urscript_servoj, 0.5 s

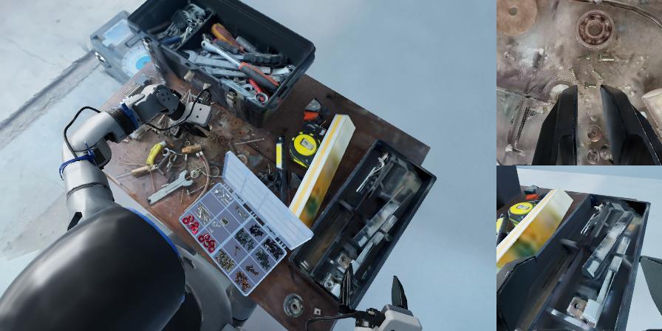R joints 5 -20 -56 -35 15 53 71, 228 -277 142, 89 36 -27, 36 -93 -4, 82. L joints -46 72 -48 23 -26 8 -63, 306 221 15, 22 -50 -84, -95 -31 -6, 17. Camera 116 -68 680, 26 19 -95, 60 -80 0
servoj([0.0798, -0.3559, -0.9848, -0.6037, 0.2568, 0.9223, 1.2441]) # right
rq_move(0) # right
servoj([-0.8088, 1.2637, -0.8441, 0.4071, -0.4539, 0.1339, -1.0936]) # left
rq_move(203) # left

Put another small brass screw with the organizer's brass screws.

servoj([-0.8021, 1.2528, -0.8458, 0.4130, -0.4529, 0.1290, -1.0889]) # left
rq_move(202) # left
